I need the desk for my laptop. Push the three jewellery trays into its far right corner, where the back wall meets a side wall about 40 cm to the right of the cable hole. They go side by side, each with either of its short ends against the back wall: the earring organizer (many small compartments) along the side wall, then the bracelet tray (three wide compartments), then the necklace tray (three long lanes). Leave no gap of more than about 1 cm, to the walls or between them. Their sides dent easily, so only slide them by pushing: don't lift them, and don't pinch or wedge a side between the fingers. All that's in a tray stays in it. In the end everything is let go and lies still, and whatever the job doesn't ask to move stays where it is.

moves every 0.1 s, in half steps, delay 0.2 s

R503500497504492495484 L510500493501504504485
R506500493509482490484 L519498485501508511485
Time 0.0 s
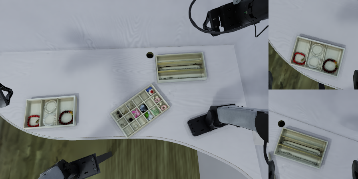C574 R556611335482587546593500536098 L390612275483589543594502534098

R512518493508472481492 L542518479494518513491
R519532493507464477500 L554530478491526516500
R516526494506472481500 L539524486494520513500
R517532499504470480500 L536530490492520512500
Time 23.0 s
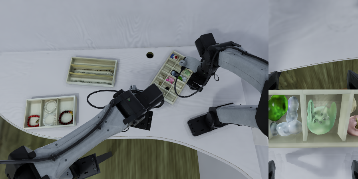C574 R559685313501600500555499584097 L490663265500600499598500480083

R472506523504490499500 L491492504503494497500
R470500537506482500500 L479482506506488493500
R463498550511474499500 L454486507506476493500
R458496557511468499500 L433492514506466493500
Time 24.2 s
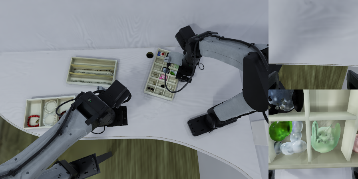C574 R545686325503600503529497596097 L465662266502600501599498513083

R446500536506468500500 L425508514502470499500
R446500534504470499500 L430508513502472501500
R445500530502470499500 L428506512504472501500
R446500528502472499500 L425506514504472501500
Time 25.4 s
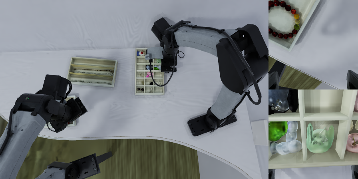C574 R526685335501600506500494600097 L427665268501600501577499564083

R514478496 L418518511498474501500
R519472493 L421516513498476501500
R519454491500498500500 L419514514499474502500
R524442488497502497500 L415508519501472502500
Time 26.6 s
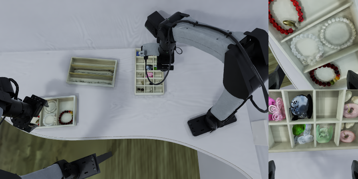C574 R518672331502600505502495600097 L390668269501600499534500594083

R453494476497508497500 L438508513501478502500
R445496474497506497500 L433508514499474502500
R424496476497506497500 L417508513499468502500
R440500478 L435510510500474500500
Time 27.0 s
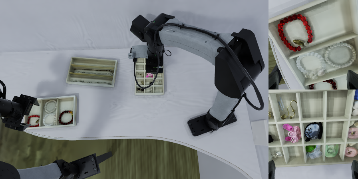C574 R508670328502600504504496600097 L381669270501600500521500598083

R444504477 L438510505498476499500
R445508476499504498500 L436510506498474499500
R430508477 L424510509498470499500
R444508479 L440512505498476499500
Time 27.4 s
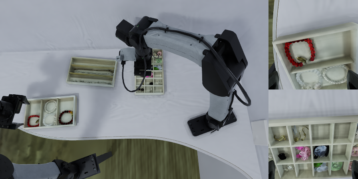C574 R497670325502600503505496600097 L371669271501600501508499600083

R453510484500502500500 L453512505498482499500
R461510491499502502500 L461510505498486499500
R458510494 L458510507500488500500
R462510495499500502500 L459512505500488500500
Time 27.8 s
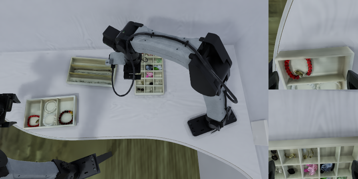C574 R487671322502600504504496600097 L363669272500600501497499600083

R469510491 L468514503500490500500
R481514492500498500500 L478520504498494499500
R490518497 L484524504
R494522498500498500500 L484528506
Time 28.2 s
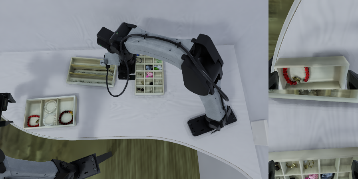C574 R482672321500600504504496600097 L359670272500600502493498600083

R494528500 L484530506
R494532500499496498500 L486532504
R496534499 L487534502498500499500
R496528499 L489532501
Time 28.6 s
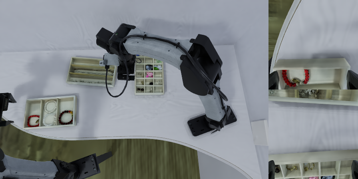C574 R482673321500600504504496600097 L359671273500600502493498600083

R496520499 L492528500
R496514499 L492524498
R496514499 L492522498
R498514499 L492522498
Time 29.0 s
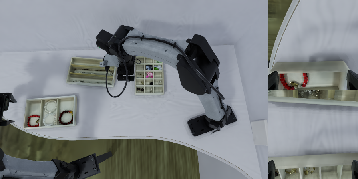C574 R482675321501600504504496600097 L358672273500600502493498600083

R499514498 L492522498
R499514498 L494520498
R499512498 L494512498
R499506498 L496504499
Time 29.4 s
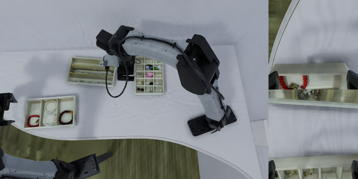C574 R481676321501600504503496600097 L358674273500600501493499600083

hold
hold
hold
hold
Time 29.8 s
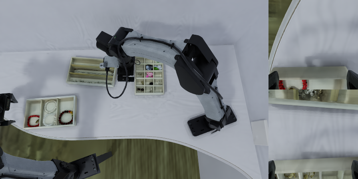C574 R481677321501600503502497600097 L357675273500600501492499600083

R496512499501498504500
R490528497502496507500
R490534497504498507500
R487528500504498509500
R490510505505500510500
R498496508505500510500
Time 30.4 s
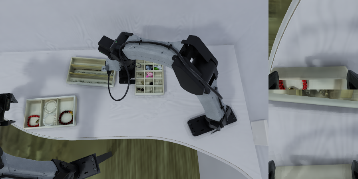C574 R482683319502600503501497600097 L357675273500600501493499600083

R510488509504498507500
R518480509504496507500
R525470507505486510500
R532466505505476512500
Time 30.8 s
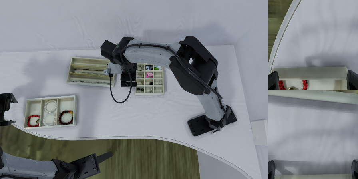C574 R484687318502600502499498600097 L357675273500600501493499600083

R551470504505468510500
R562476503506464508500
R572478509507468506500
R577478514507472506500
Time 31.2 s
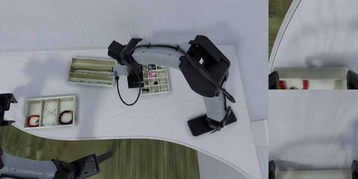C574 R493686316500600502486498599097 L357675273500600501493499600083

R555478518507482506500
R557480525508496507500
R562482531508506507500
R562484531507512504500
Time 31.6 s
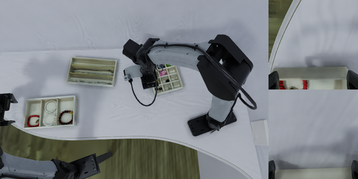C574 R504686317499600503476497597097 L357675273500600501493499600083

R570484533508514502500
R572484533510512503500
R567484528508510502500
R573484528508510502500
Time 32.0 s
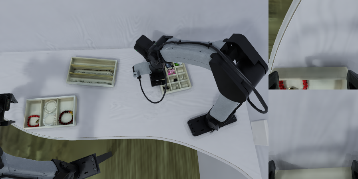C574 R515686320498600503482496598097 L357675273500600501493499600083

R575486528508510500500
R570488523508508500500
R575486522508506500500
R577486522508506500500
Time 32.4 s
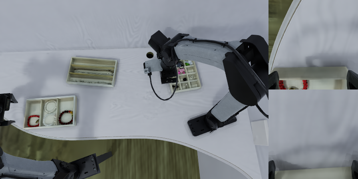C574 R527686323499600504489495599097 L357675273500600501493499600083

R569486520506504500500
R574486519506502500500
R578488519507500498500
R571488514507500498500
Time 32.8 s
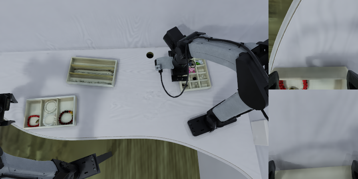C574 R538686325499600506492494600097 L357675273500600501493499600083

R575488514507498498500
R579490515507494498500
R573490513505496497500
R576490512505496497500
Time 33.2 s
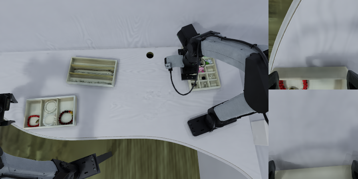C574 R550685327499600507494493600097 L357675273500600501493499600083

R578488510505494497500
R568488509505496497500
R569490507504498499500
R567494505502498499500
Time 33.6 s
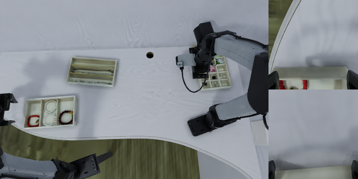C574 R562685328500600507495493600097 L357675273500600501493499600083

R570498504501500498500
R564500502501502498500
R550500500
R542502500498500499500
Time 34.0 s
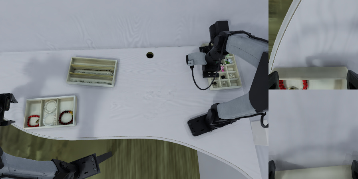C574 R572686329500600507497493600097 L357675273500600501493499600083

R536502498
R536502498
R542500500498500493500
R548500499497502489500
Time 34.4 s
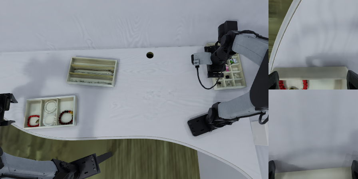C574 R574686329495600507498493600097 L357675273500600501493499600083

R550496500498504485500
R551492498499508481500
R531486492497506480500
R514480487495506480500
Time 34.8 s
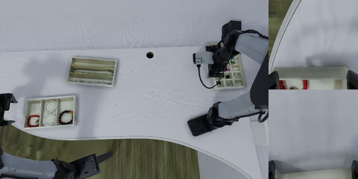C574 R574686329491599507499493600097 L357675273500600501493499600083

R503476484495506480500
R501474484495508482500
R497454497499504489500
R497434510502502492500
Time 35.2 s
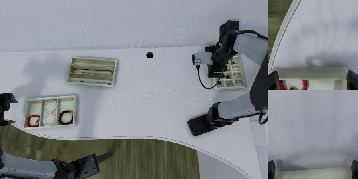C574 R574685328497600505498495600097 L357675273500600501493499600083

R500438513504502495500
R502454507
R504476493
R505484491
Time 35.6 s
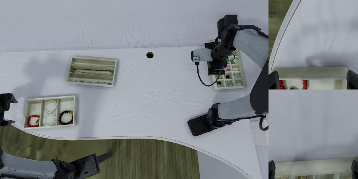C574 R573679330499600507497493600097 L357675273500600501493499600083

R505484497
R504484501
R503486505
R501492504
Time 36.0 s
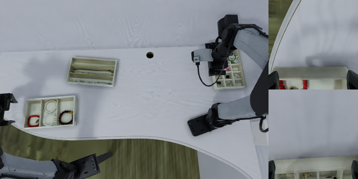C574 R573678328500600505498495600097 L357675273500600501493499600083

hold
hold
hold
L494518505502500501500
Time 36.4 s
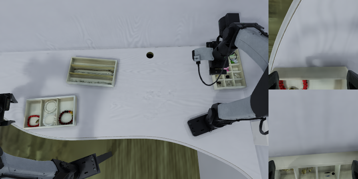C574 R574677329501600505499495600097 L357675273500600501493499600083

L489534509503500503500
L491546508
L497552503
L506538500
L513522500503498503500
L522510502
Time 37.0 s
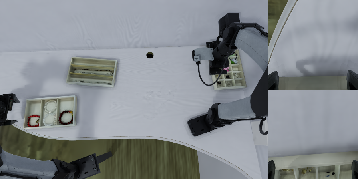C574 R574677329501600506499494600097 L357681273500600501493499600083

L530500505
L539490509505496506500
L547484516508496507500
L564484517508496507500
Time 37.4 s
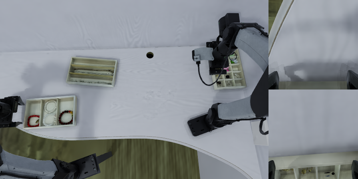C574 R574677329501600506499494600097 L360684272501600500492500600083

L577488516507494504500
L589492516506494502500
L594494515506494502500
L578494510506494502500
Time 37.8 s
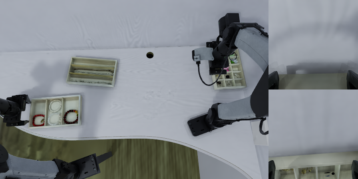C574 R574677329501600506499494600097 L371683274499600501493499600083

L576492510506494502500
L579494508506494500500
L573494507504494499500
L579496506504494499500
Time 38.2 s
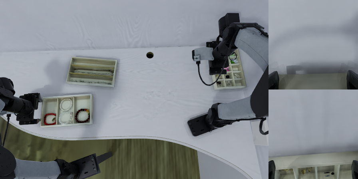C574 R574677329501600506499494600097 L383683276498600502493498600083

L584496506504494499500
L579496502502494499500
L580496503503498497500
L582498505503502497500
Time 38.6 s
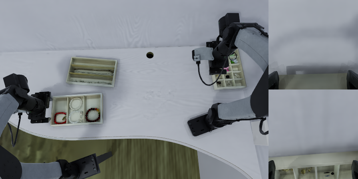C574 R574677329501600506499494600097 L396683277498600502495498600083

L575500501
L582502505501508496500
L583504508499510496500
L576504505499512496500
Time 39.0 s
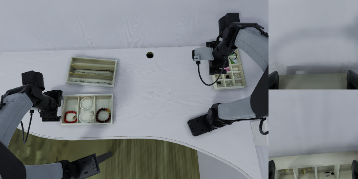C574 R574677329501600506499494600097 L406683279498600501499499600083

L580506503497512495500
L583508501497512497500
L575510499497510497500
L580508498497512497500
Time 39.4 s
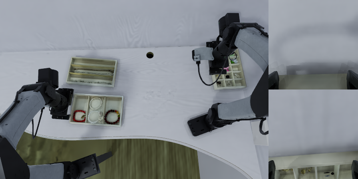C574 R574677329501600506499494600097 L418684281499600502509498600083

L582506499497512495500
L571504500497510495500
R492494491502498501500 L579502500499512496500
R482486482504496499500 L582502499499512498500
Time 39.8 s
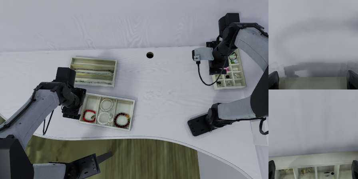C574 R574677329501600506499494600097 L431684282499600501519499598083

R483484480 L574502497497510497500
R468484459502494499500 L577502493497512497500
R455490439496492499500 L576502489497512497500
R453496432492490498500 L570500487497512497500
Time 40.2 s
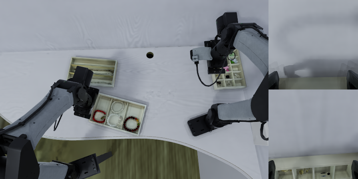C574 R570674329500599510495490599097 L442685283499600501527499596083

R454496430493490496500 L561502484497510497500
R452496428493490496500 L544502486495506496500
R447496424493488496500 L538502484495504496500
R447498424493488494500 L529500486497504497500
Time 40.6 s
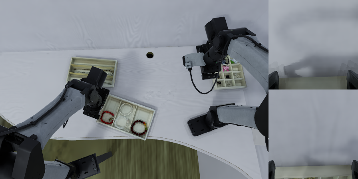C574 R559672321499600510484490598097 L451684283499600502535498594083

R448500427493490494500 L521496485
R450504427492490491500 L514494487497502497500
R452504430494490492500 L502486486
R451504432494488492500 L496480486
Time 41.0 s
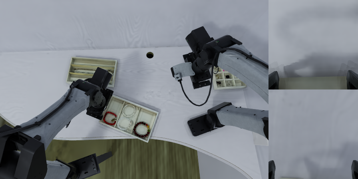C574 R547671311498600508471492595097 L454684282499600502537498593083

R451502434496488493500 L488474484494502498500
R450500437498488493500 L489456486494504498500
R448498443498488493500 L488442490
R444496448500486494500 L490432491
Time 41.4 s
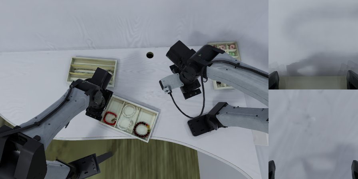C574 R536671300499600506458494591097 L453683281498600499537502593083

R463496468501494496500 L491448487
R463496468501492496500 L479464500
R459496463501490496500 L469478514
R443494452501482496500 L459480532497498497500
